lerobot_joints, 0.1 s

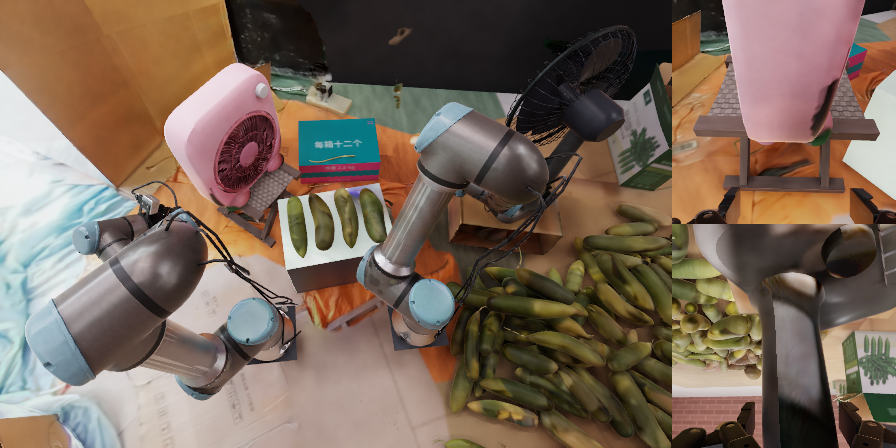R joints 46 -64 124 -195 -140 35, 364 -678 353, -20 -87 -45, 98 -21 -2, 71. L joints 129 -86 134 -148 -134 254, 362 450 319, 54 -46 -71, -64 -77 1, 87. Camera -196 16 1249, 46 -2 -89, -9 -100 -2
{"right_j1.pos": 45.5, "right_j2.pos": -64.5, "right_j3.pos": 123.5, "right_j4.pos": -195.0, "right_j5.pos": -139.9, "right_j6.pos": 35.0, "right_grip.pos": 81, "left_j1.pos": 129.0, "left_j2.pos": -86.5, "left_j3.pos": 134.3, "left_j4.pos": -148.4, "left_j5.pos": -134.1, "left_j6.pos": 253.9, "left_grip.pos": 99}

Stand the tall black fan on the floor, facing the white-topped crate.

{"right_j1.pos": 46.5, "right_j2.pos": -68.6, "right_j3.pos": 126.5, "right_j4.pos": -197.5, "right_j5.pos": -134.6, "right_j6.pos": 32.6, "right_grip.pos": 36, "left_j1.pos": 129.0, "left_j2.pos": -86.5, "left_j3.pos": 134.3, "left_j4.pos": -148.4, "left_j5.pos": -134.1, "left_j6.pos": 253.9, "left_grip.pos": 100}
